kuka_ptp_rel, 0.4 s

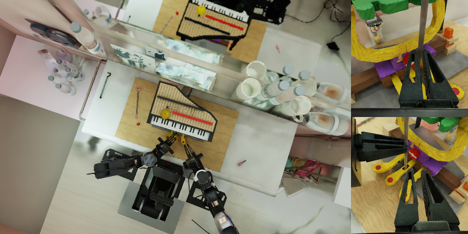R joints 46 84 -46 -21 1 -10, 272 -40 202, 65 70 -31, 76 -63 17, 8. L joints -58 102 -30 -71 32 7, 303 32 179, 90 -43 -4, -44 -90 -8, 5. Camera 329 46 1296, 6 2 -100, 36 -93 0

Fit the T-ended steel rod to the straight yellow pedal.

R: PTP_REL {A1 -1.36, A2 -0.82, A3 -2.61, A4 4.25, A5 1.73, A6 15.50}
R: GRIP(7.7)
L: PTP_REL {A1 -5.08, A2 2.35, A3 -9.33, A4 8.49, A5 17.49, A6 -3.84}
L: GRIP(0.0)
